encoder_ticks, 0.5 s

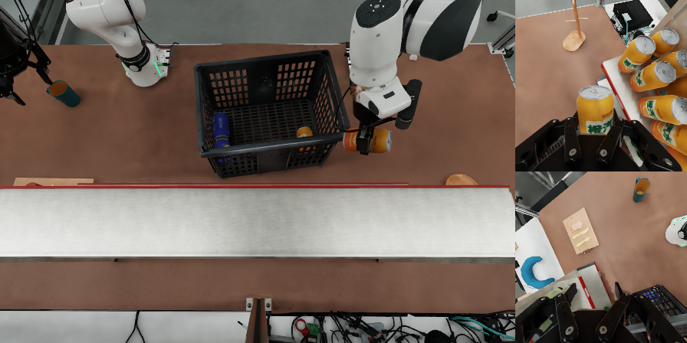R joints 11 -33 -9 -125 -9 106 117, 441 -546 485, 24 -6 -97, -89 38 -24, 81. L joints -15 -3 -18 -111 23 112 -107, 527 301 377, 28 27 -92, 89 -43 14, 67. Camera 830 11 1019, -32 -1 -95, 0 100 -1
2176,1673,1943,630,1948,3258,3380,81,1876,2013,1847,782,2311,3317,836,67

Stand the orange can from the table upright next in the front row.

2176,1673,1943,630,1948,3258,3380,80,1708,2251,1770,1034,2669,3245,800,26
